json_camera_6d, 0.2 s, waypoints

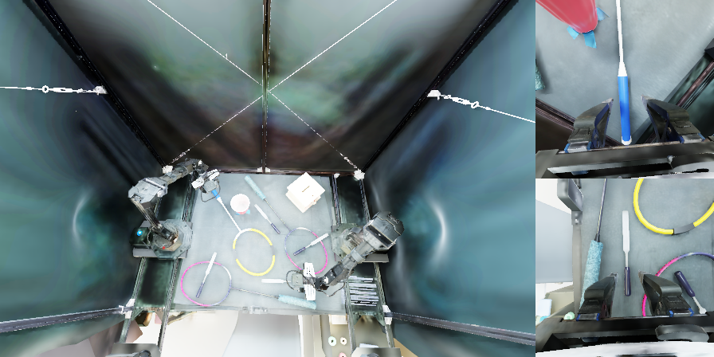R 137 495 1079, -55 36 76, 2 -90 44, 38. L -318 63 1280, 18 66 73, -81 52 -27, 51. Camera 1242, 2 -45 -89
{"right": {"position": [0.137, 0.495, 1.079], "rotation": [-0.837, -0.260, -0.482, 0.025, -0.897, 0.441], "gripper": 0.038}, "left": {"position": [-0.318, 0.063, 1.280], "rotation": [0.559, 0.541, -0.628, -0.810, 0.518, -0.274], "gripper": 0.051}}

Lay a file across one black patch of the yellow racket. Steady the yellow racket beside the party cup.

{"right": {"position": [0.136, 0.500, 1.088], "rotation": [-0.838, -0.259, -0.480, 0.026, -0.898, 0.440], "gripper": 0.038}, "left": {"position": [-0.315, 0.068, 1.288], "rotation": [0.559, 0.541, -0.628, -0.810, 0.518, -0.274], "gripper": 0.052}}
